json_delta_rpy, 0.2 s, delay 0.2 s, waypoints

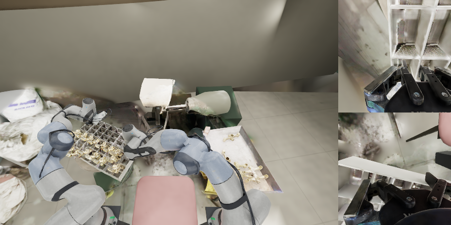R 431 234 545, -6 2 -100, -99 13 6, 88. L 731 668 545, 10 29 -95, -92 39 2, 24. Camera -77 -28 1672, 64 0 -77, 1 -100 1

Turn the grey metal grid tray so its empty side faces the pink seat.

{"right": {"position": {"x": -15.2, "y": 10.9, "z": 8.1}, "rotation": {"roll": 0.7, "pitch": 0.5, "yaw": -3.9}}, "left": {"position": {"x": 13.3, "y": -10.2, "z": 4.0}, "rotation": {"roll": -0.5, "pitch": -1.5, "yaw": -1.9}, "grip": 0.26}}
